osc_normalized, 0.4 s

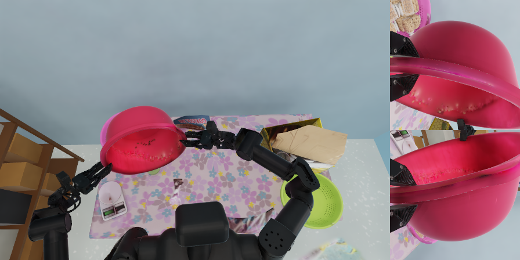R 486 73 404, 21 92 -35, 96 -26 -13, 27. L 355 435 409, 75 -57 -33, -56 -82 12, 25. Camera 65 -3 1370, 44 1 -90, -1 -100 -2

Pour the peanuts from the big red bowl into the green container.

[0.089, 0.105, -0.025, 0.046, -0.113, 0.005, 1.00, 0.077, 0.102, -0.024, 0.030, -0.111, 0.006, 1.00]
